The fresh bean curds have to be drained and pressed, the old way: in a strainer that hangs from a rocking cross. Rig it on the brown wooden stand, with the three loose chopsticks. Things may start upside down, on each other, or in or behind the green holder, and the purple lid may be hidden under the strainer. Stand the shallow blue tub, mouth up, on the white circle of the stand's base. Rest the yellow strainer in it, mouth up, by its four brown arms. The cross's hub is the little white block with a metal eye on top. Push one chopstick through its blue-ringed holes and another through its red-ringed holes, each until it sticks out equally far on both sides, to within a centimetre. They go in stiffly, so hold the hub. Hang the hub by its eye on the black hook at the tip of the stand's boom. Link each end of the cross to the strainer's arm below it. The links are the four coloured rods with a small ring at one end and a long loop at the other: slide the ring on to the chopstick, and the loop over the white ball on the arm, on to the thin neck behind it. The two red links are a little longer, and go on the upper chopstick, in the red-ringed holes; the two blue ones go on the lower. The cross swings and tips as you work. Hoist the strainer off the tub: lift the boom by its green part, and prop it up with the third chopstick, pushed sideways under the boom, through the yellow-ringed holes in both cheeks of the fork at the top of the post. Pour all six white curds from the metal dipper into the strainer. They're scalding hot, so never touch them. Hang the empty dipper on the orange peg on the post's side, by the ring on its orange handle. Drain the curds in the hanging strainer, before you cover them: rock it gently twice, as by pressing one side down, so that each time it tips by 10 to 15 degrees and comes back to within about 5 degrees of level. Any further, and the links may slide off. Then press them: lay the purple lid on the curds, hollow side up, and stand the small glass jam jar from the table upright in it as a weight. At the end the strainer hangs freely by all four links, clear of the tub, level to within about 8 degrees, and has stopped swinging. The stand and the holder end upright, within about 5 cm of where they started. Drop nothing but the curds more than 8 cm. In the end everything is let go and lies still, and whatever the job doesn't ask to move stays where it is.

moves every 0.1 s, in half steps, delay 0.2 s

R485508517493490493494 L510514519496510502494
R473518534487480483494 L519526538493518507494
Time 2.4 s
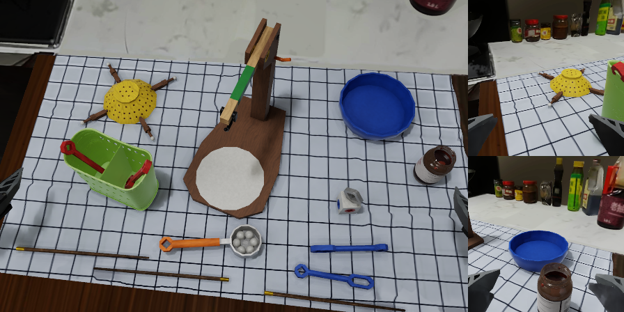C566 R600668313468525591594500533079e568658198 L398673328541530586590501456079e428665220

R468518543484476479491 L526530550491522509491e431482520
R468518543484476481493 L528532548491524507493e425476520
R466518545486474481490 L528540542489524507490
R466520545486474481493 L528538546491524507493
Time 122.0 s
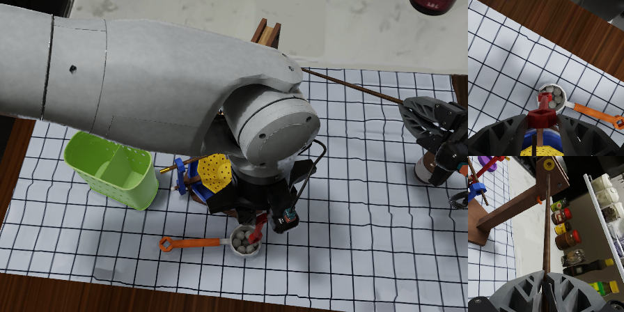C566 R562638333447535577523418553005e614587211 L510658296504599485407499463023e436560295

L506502501
hold
hold
hold
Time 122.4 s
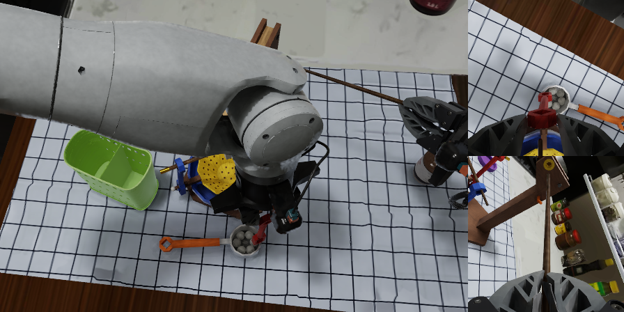C566 R562638333447535577523418553005e614587211 L511659296505599485407499464023e437561295

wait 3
L501496508504506500490
L499494514508512501490
L497496514506508501490
L495498512
L493498515
L491500515
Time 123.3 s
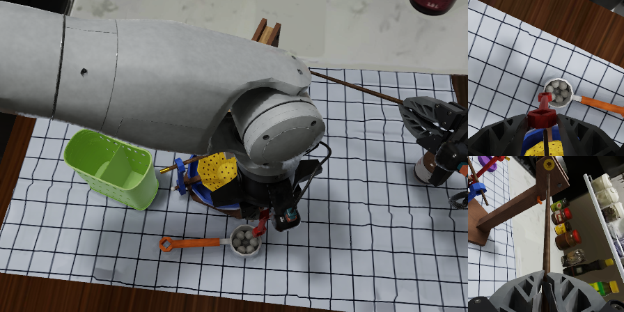C566 R562638333447535577523418553005e614587211 L511659299504599488405500470023e437560295

L493500515
L491502513
L491502515
L491502513
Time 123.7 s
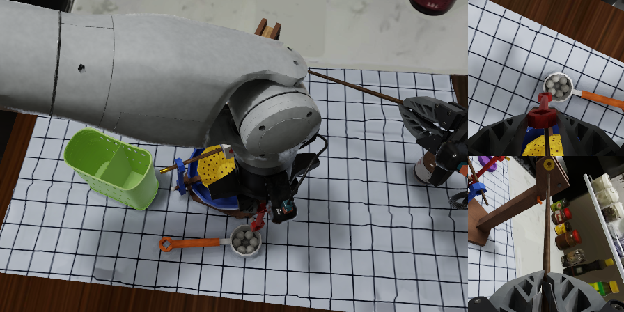C566 R562638333447535577523418553005e614587211 L510658301504599489405500470023e437560295

L493502513
L493502515
L491504517496500500490
L489506517494498499490
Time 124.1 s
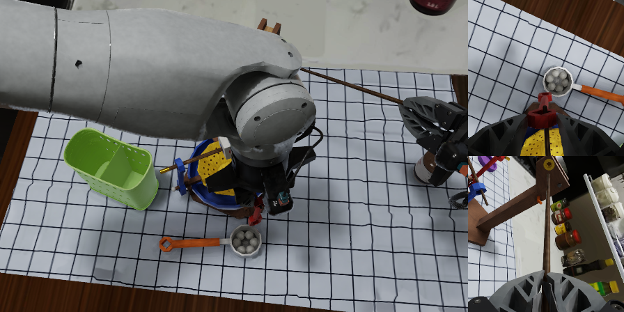C566 R562638333447535577523418553005e614587211 L509658304504599489405500470023e436561295

L491504513e489518507
L493504511496498500490
L497502508
L495502510496500498490
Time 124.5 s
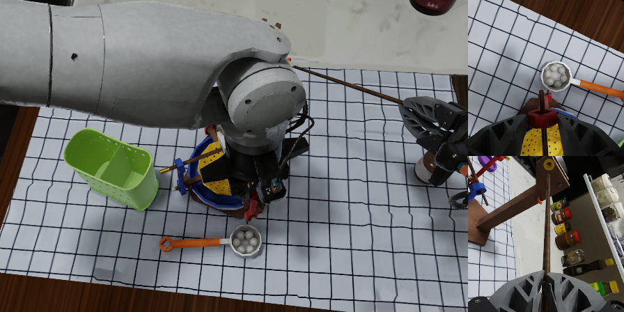C566 R562638333447535577523418553005e614587211 L507659307504599486405500470023e435563296

L495502508
L497506506
L496510502
L496508500
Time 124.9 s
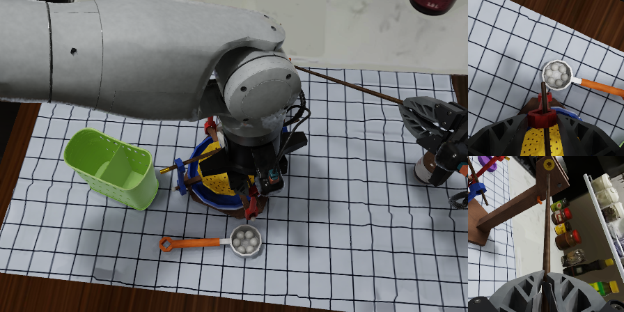C566 R562638333447535577523418553005e614587211 L507659308505599484405500470023e434564297

L498504500
hold
hold
L498502498
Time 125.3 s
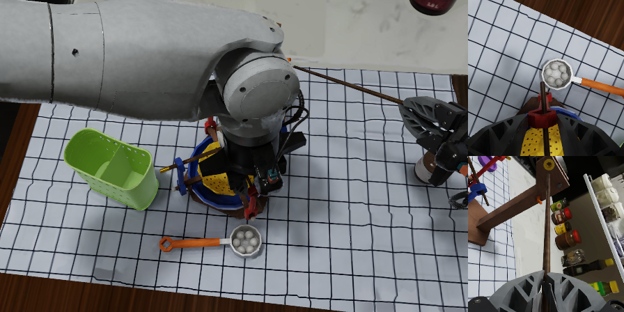C566 R562638333447535577523418553005e614587211 L507660309505599484405500470023e434565297

L498502498
hold
R477500512 L498502500500500500521
R454500522 L498502500500500500521
R459496514 L500502498500500500517
R484496501 L500500498
hold
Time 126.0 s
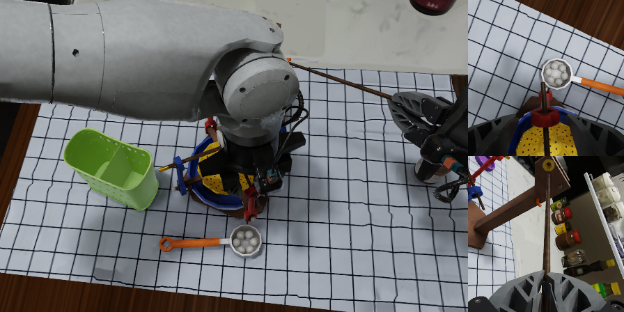C566 R558638336447535577523418553005e615589214 L507661309505599484405500470042e434565297

hold
L496470504498498498500
L493440509496496496500
L497426516499496494500
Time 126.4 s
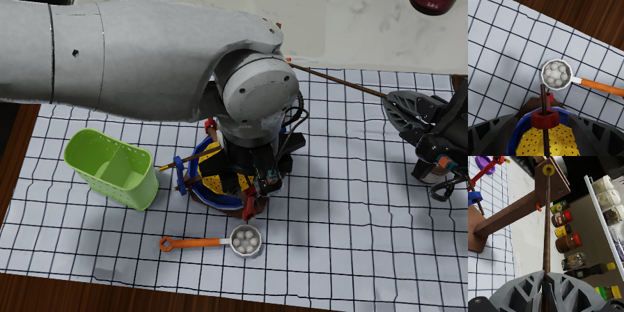C566 R557638336447535577523418553005e615590215 L506660308505598483405500469043e433564297

L487448507493490487496
L478468496486482477500
L471486490484480475493
L469494487482482477495
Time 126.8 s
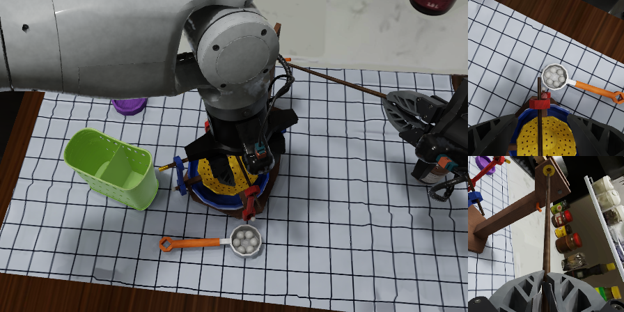C566 R557638336447535577523418553005e615590214 L504649309513597479407505463041e425563294

L467498489480480478493
L467498493480480476495
L464500499480480476492
L464500505480480478494
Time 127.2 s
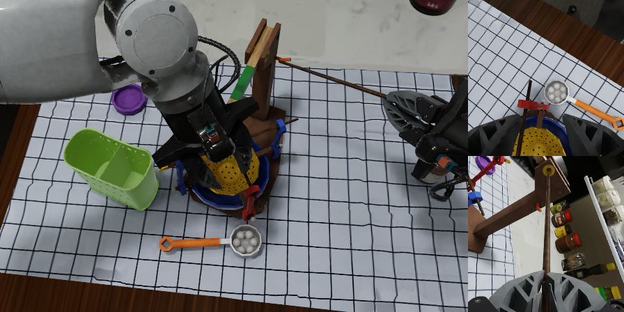C566 R557638336447535577523418553005e615590214 L497647308534589470415515449033e409569289

L463498513482480477491e441552471
L462498519482478477494e445554469
L466496525482478475491
L466496529482480475494
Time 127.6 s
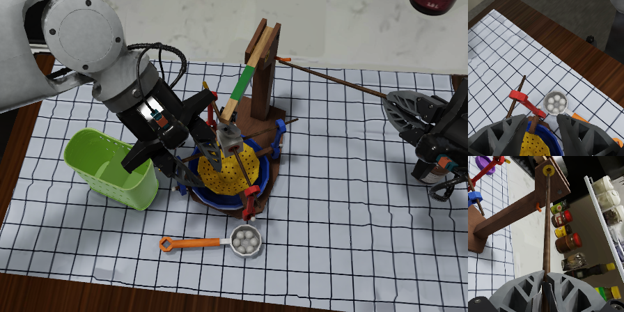C566 R557638336447535577523418553005e615590214 L490647309552577464426520435023e396577283

L469496537482478475492
L471498541480478478494
L476500544480478478494
L480500550482478477500
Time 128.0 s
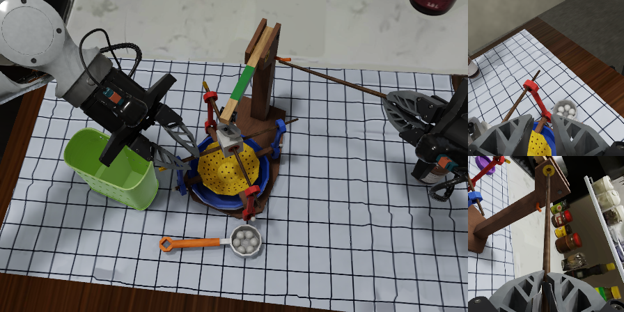C566 R557638336447535577523418553005e615590214 L484645315571561464441523423013e389585278

L486502551482478477500
L494500553482480477500
L504500548482480477500
L512498545482480477500
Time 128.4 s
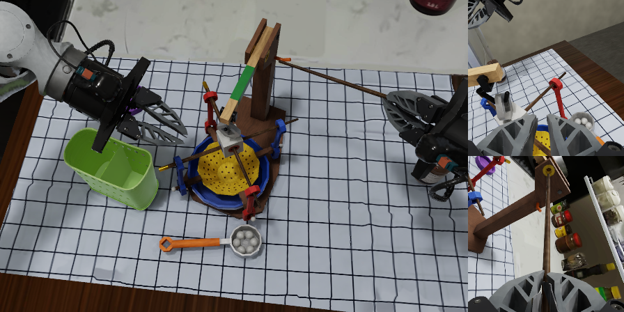C566 R557638336447535577523418553005e615590214 L481645324585542469458520412008e389591279

L521500540482480477493
L531498537482480477493e511540511
L537498531484482479500e509538509
L534498525486484481500
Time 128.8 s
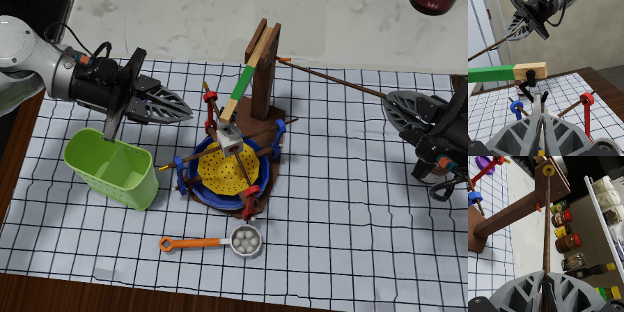C566 R557638336447535577523418553005e615590214 L484644333595524478474513404000e391596282

L530498518489488485500
L517498511495494492500
L515496509495496492500
L515494513495492490500
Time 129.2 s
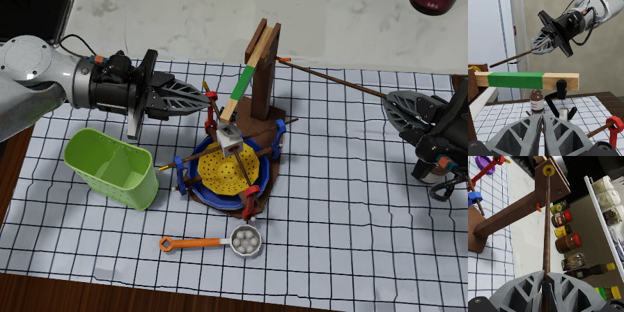C566 R557638336447535577523418553005e615590214 L490644337598511486485506401000e393602283

L515500511495494492500
L515496507496496494500
L513496507497496494500
L511496507497496494500
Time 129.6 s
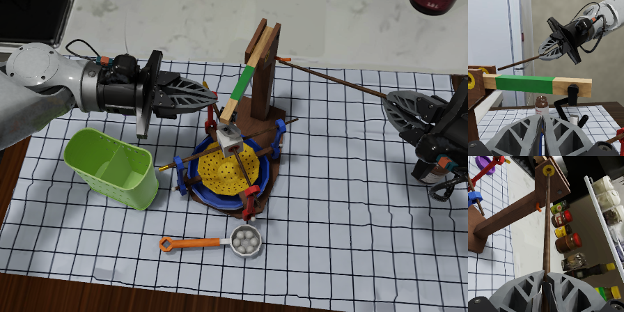C566 R557638336447535577523418553005e615590214 L493644339599505490490503401000e394603284

L513498507496496494500
L513496507496496494500
L508496503
L504496502
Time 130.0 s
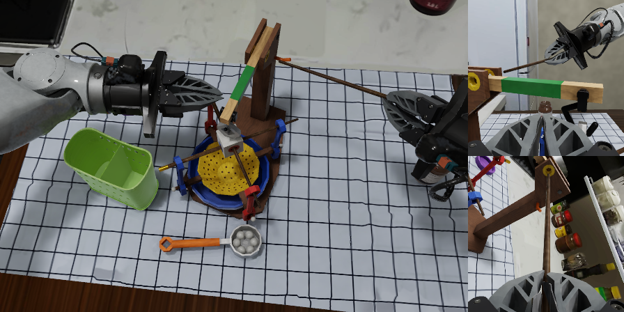C566 R557638336447535577523418553005e615590214 L495643341600502493493501400000e395605285

L502494502
L502496502
L502496502
hold
hold
